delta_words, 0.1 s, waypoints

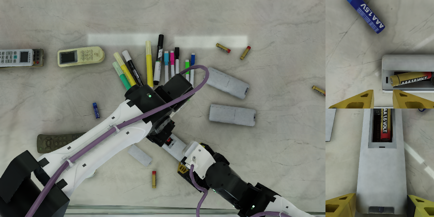R 57 833 35, -58 67 47, 64 1 77, 44. L -34 799 109, -1 100 0, 78 1 -62, 16. Camera 847, -1 98 20, 100 1 0

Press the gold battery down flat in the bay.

R left 1 tipaway 0 close 10 L right 0 open 1
